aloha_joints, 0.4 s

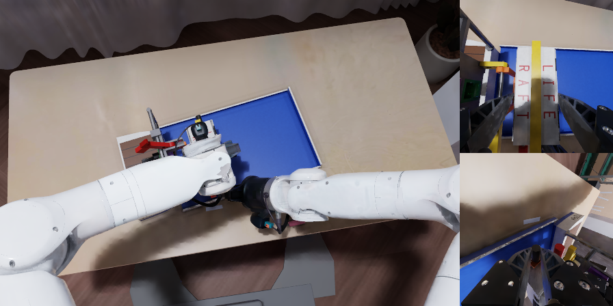R joints -3 -49 -43 -104 -39 3 3, 393 -1 55, 30 65 -70, -13 75 64, 14. L joints 10 -66 14 -93 -146 0 67, 472 24 89, 39 1 -92, 18 -98 7, 72. Camera 172 15 999, 31 -4 -95, -14 -99 0
[0.172, -1.159, 0.251, -1.617, -2.555, -0.002, 1.165, 0.83, -0.060, -0.858, -0.756, -1.812, -0.688, 0.052, 0.050, 0.16]

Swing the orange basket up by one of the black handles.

[0.175, -1.160, 0.252, -1.616, -2.552, -0.004, 1.164, 0.42, -0.060, -0.858, -0.756, -1.812, -0.688, 0.052, 0.050, 0.00]
